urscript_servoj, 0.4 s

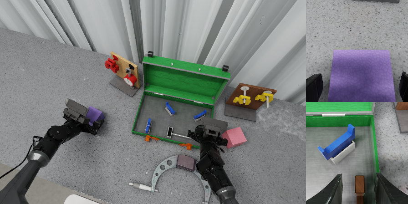R joints 28 107 -76 -48 28 67, 468 -116 53, 73 4 -69, 5 -100 0, 37. L joints 13 88 -48 -55 22 69, 382 348 49, 69 -14 -71, -20 -98 0, 91. Camera 156 12 807, 43 13 -89, 29 -96 0
servoj([0.4966, 1.8607, -1.3261, -0.8415, 0.4968, 1.1716]) # right
rq_move(161) # right
servoj([0.2331, 1.5326, -0.8298, -0.9544, 0.3913, 1.1961]) # left
rq_move(22) # left

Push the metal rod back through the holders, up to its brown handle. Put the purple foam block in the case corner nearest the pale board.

servoj([0.4951, 1.8607, -1.3252, -0.8429, 0.4977, 1.1711]) # right
rq_move(255) # right
servoj([0.2307, 1.5309, -0.8298, -0.9440, 0.3924, 1.1891]) # left
rq_move(122) # left
